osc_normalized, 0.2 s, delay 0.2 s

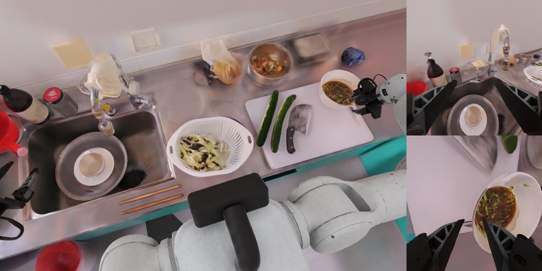R 325 -664 290, 28 1 -96, 96 -3 28, 43. L 358 501 463, 83 -48 -27, -50 -86 -1, 82. Camera 30 52 1140, 37 -11 -92, -29 -96 0

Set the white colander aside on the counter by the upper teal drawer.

[-0.042, -0.001, 0.139, 0.000, 0.004, 0.002, -0.06, 0.000, 0.000, 0.000, 0.000, 0.000, 0.000, -1.00]
